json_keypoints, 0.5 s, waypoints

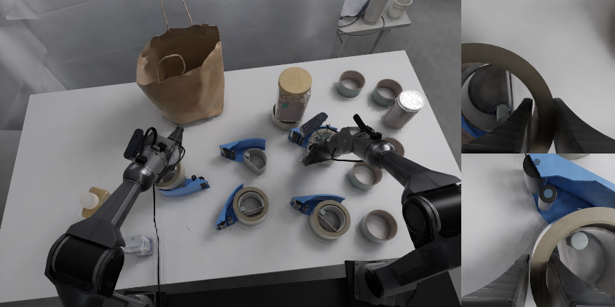R 364 -231 54, 32 16 -93, 45 -89 0, 15. L 382 187 108, 36 10 -93, 82 -52 26, 14. Camera 15 14 871, 42 1 -91, -11 -99 -6
{"right": {"points": [325.2, -250.3, 165.8, 355.9, -215.4, 53.8, 371.4, -246.4, 53.8]}, "left": {"points": [338.7, 175.6, 219.4, 395.6, 178.3, 112.4, 367.7, 196.0, 103.5]}}

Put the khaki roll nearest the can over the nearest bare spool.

{"right": {"points": [326.4, -250.1, 153.1, 359.7, -222.2, 40.8, 368.6, -240.1, 40.8]}, "left": {"points": [338.3, 172.4, 203.3, 389.4, 179.6, 94.5, 373.3, 190.2, 89.4]}}
